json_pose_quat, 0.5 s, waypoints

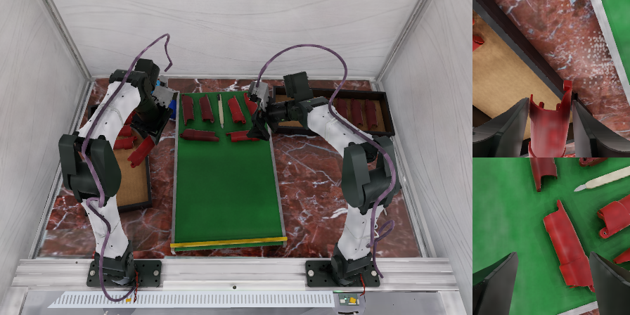R 417 -55 143, 22 83 -51, 97 -25 2, 64. L 378 253 132, 17 -6 -98, -44 -90 -3, 36. Camera -182 6 952, 51 -1 -86, 0 -100 1
{"right": {"position": [0.417, -0.055, 0.143], "rotation": [0.296, -0.685, -0.536, -0.395], "gripper": 0.064}, "left": {"position": [0.378, 0.253, 0.132], "rotation": [0.007, 0.970, -0.224, 0.091], "gripper": 0.036}}

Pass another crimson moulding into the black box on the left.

{"right": {"position": [0.445, -0.076, 0.118], "rotation": [0.389, -0.568, -0.646, -0.330], "gripper": 0.065}, "left": {"position": [0.383, 0.327, 0.116], "rotation": [0.062, 0.816, -0.567, 0.090], "gripper": 0.016}}
